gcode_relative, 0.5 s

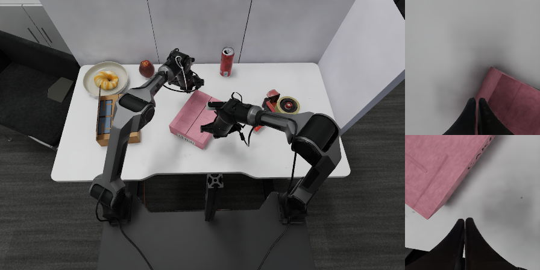R 238 -46 107, 13 15 -98, 10 -99 -14, 0. L 464 66 90, 18 -9 -98, -8 -99 8, 0. Camera -187 14 934, 46 -1 -89, 0 -100 1

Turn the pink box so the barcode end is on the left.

T1 G91 G1 X0.6 Y6.6 Z-12.3 A-0.1 B0.3 C0.1 S0.0
T2 G91 G1 X6.1 Y6.1 Z-9.1 A0.0 B0.4 C-0.2 S0.0
